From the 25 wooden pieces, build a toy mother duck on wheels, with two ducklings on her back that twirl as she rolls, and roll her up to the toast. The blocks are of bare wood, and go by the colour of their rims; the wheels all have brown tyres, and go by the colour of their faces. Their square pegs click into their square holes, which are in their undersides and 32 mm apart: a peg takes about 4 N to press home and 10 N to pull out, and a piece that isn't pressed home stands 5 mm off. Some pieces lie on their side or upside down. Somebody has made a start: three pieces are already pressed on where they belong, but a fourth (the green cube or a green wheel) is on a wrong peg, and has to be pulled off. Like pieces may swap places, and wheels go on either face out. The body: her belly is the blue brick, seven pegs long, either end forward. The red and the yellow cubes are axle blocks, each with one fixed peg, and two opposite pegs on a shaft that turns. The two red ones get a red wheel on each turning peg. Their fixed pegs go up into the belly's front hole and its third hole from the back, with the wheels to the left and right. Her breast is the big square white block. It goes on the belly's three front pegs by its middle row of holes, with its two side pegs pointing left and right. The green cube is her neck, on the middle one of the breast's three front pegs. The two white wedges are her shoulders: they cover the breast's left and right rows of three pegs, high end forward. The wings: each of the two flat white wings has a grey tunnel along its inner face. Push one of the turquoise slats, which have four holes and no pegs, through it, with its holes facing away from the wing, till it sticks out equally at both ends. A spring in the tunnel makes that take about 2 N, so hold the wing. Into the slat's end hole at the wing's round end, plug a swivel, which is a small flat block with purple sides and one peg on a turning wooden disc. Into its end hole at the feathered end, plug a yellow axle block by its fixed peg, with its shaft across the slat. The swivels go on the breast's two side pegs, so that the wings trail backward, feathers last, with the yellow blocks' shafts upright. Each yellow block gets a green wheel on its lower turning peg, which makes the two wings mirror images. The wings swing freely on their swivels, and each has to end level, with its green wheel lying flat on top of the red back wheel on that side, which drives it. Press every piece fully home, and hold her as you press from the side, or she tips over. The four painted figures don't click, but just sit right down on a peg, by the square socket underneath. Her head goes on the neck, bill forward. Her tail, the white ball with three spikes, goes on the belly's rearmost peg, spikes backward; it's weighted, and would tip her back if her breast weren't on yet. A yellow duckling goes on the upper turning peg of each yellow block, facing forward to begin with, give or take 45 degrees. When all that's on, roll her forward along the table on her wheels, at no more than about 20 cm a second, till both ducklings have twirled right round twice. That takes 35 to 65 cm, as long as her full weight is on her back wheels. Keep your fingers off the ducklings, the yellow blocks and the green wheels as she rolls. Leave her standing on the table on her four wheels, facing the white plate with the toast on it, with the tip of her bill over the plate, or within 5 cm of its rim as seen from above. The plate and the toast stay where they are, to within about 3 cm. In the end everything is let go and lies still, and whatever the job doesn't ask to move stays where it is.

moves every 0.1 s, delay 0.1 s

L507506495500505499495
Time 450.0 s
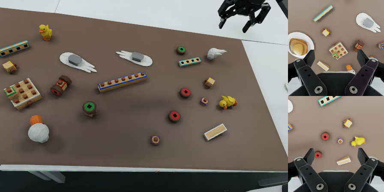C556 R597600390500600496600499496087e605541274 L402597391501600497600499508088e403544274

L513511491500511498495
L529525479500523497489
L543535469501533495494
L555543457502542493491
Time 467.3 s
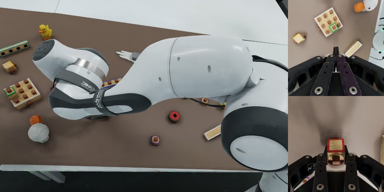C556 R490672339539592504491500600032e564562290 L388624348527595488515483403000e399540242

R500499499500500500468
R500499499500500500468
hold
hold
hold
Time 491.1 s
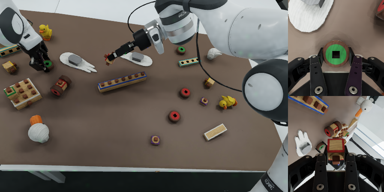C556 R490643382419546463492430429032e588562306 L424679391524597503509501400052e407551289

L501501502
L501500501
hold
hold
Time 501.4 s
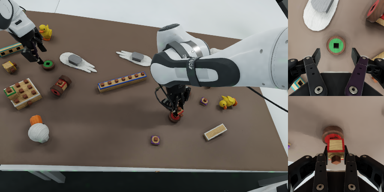C556 R567667340534586463579496561032e594543278 L422666391524597503509501400068e406547283

R495507494496502503490
R495507493497502504490
R495507493497502504490
R495507493497502504490
R495507493497503504490
R496504493497503504490
R496501493497503504490
R496498493497503504490
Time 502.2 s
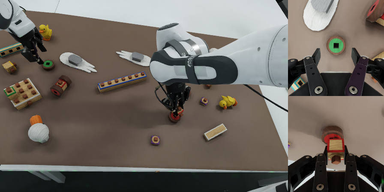C556 R567667340534586462579496561032e594543279 L422666391524597503509501400068e406547283

R497495493497502504490
R496495493497502504490
R496495493497502503490
R496495493497502503490
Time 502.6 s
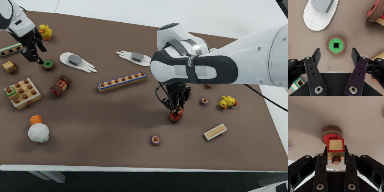C556 R567667340534586462579496561032e594543279 L422666391524597503509501400068e406547283

R495495493497502503490
R495495493497502503490
R495495493497502503490
R496495493497502503490
R497495495498501502490
R498496498
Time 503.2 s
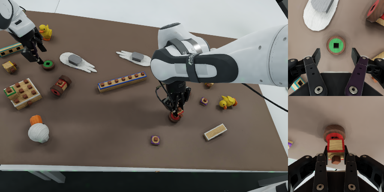C556 R566667339531586459580500560032e594543279 L422666391524597503509501400068e406547283

R499496499
R499497499
R499498499
R500498498
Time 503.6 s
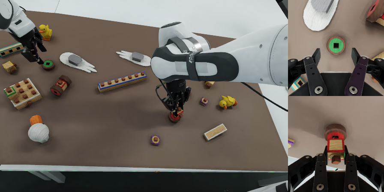C556 R566666339531586458580500560032e594543279 L422666391524597503509501400068e406547283

R500499498
hold
hold
hold
R501499499
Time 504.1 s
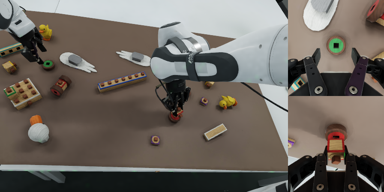C556 R566666339531586459580500560032e594543279 L422666391524597503509501400068e406547283

hold
hold
hold
hold
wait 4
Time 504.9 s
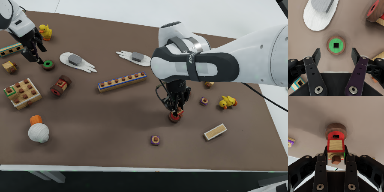C556 R566666338531586459580500560032e594543278 L422666391524597503509501400068e406547283

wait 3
R500501501501498500490
R500501501501496500490
R500501501501493501490
R501502502501491501490
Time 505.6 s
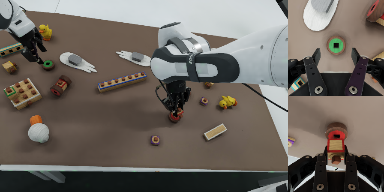C556 R565666338531586459579501561032e594543278 L422666391524597503509501400068e406547283

R503502503502490500490
R504503504502489500490
R505503506502489499490
R506503506503488499490
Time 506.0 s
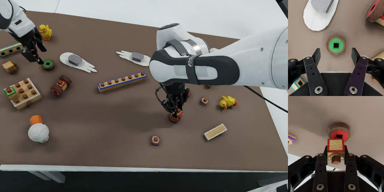C556 R565666337532586460575503567032e594543277 L422666391524597503509501400068e406547283

R505503507503488499490
R505503507503488498490
R505502506503490498490
R505501506502493498490
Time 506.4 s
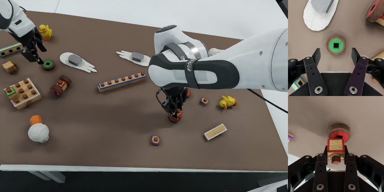C556 R565667337535586464569502572032e594543276 L422666391524597503509501400068e406547283

R505501507502494499490
R505501507502495499490
R505501507502496498490
R504501506502497499490
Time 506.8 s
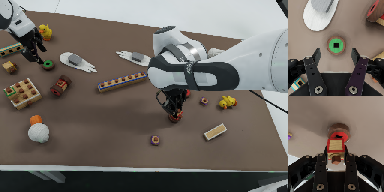C556 R566667338537586465567501574032e594542276 L422666391524597503509501400068e406547283

R503501504
R502501502
R502500501
hold
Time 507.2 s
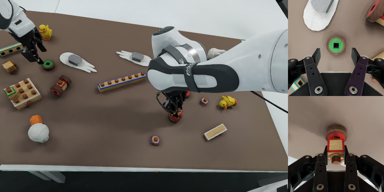C556 R566667338538587467565500576032e594542276 L422666391524597503509501400068e406547283

hold
hold
hold
hold
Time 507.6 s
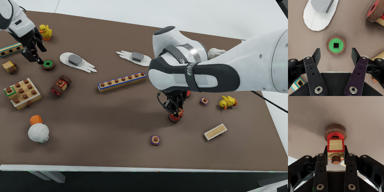C556 R566667339538587467566500576032e594542276 L422666391524597503509501400068e406547283

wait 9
R499503500
R499505500
R499507500
R499508500
R499508500
R499508500
R499508500
R499508500
R499508500
R499508500
R499508500
R499508500
R499505500
R499502500
R499499500
R500497500
R500497500
R500497500
R500497500
R500497500
R500497500
R500497500
R500497500
R500497500
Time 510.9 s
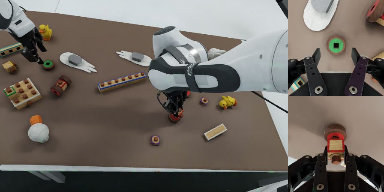C556 R566667339537587468565500576032e594542276 L422666391524597503509501400068e406547283

R500498499
hold
hold
hold
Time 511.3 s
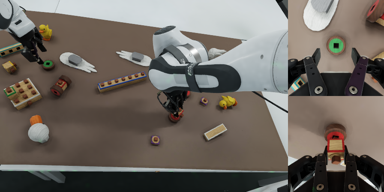C556 R566666339538587467565500576032e594542275 L422666391524597503509501400068e406547283

R499497500
R499494501
R500487501
R502482502500500502490
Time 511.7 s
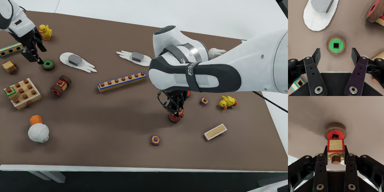C556 R567665338538586467566500575032e595542274 L422666391524597503509501400068e406547283

R515477503500500507490
R527474504500500512490
R537475502499501517490
R542478498498502519490
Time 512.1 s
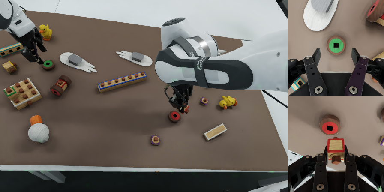C556 R573658341532589467564505577032e598540269 L422666391524597503509501400068e406547283

R542482496499502520490
R528490495500502516490
R523493496500501515490
R518495497500501514490
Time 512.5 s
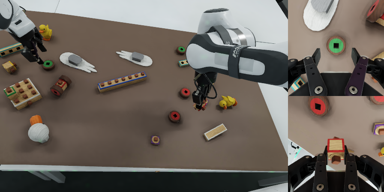C556 R586652341518592465563516576032e604538261 L422666391524597503509501400068e406547283

R517496499500501514490
R516497500500502513490
R513497500501502511490
R508498499501502509490
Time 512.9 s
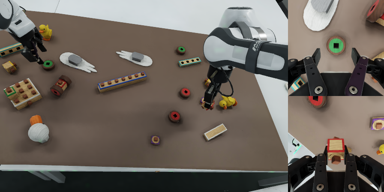C556 R593649342509593464561524576032e606538258 L422666391524597503509501400068e406547283

R505499498501501508490
R503499498500501507490
R503499498500501507490
R503499498500502507490
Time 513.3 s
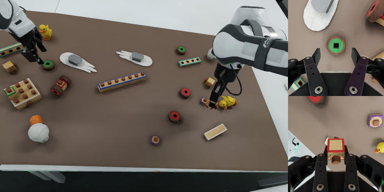C556 R596648342505593464560526576032e607538257 L422666391524597503509501400068e406547283

R504498497500502507490
R503498497500502507490
R500499497500502506490
R497500497500502504490
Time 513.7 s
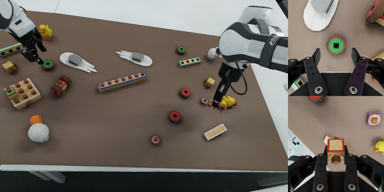C556 R599648343501593464559528576032e608538257 L422666391524597503509501400068e406547283

R495500497500502504490
R495501497500502503490
R495501497500502503490
R497501497
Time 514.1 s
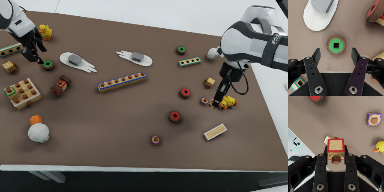C556 R598648342500593464559529575032e608538256 L422666391524597503509501400068e406547283

R498501498
hold
hold
hold
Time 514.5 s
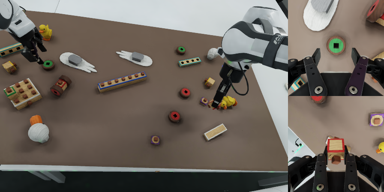C556 R598648342498593464559530575032e608538256 L422666391524597503509501400068e406547283

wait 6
R494503501498507498490
R488505500495514497490
R474510499489531491490
R462515499482545487490
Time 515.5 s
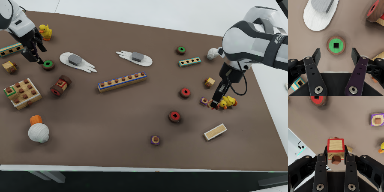C556 R595648341494593463569531566032e608538258 L422666391524597503509501400068e406547283

R452520499475556482490
R447523503471560479490
R445524506467561475490
R445524507464560473490
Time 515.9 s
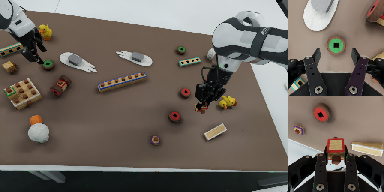C556 R580653338482585450597525507032e605539267 L422666391524597503509501400068e406547283

R451521508465551474490
R457518508468543476490
R471515507476529483490
R481513506484517488490
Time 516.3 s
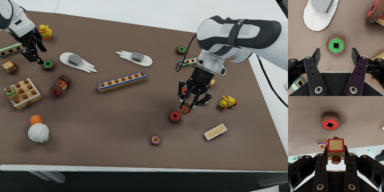C556 R567658338471573438590498456032e602543280 L422666391524597503509501400068e406547283

R490514505490508493490
R493516504493504495490
R494517504494502497490
R495518504495502497490
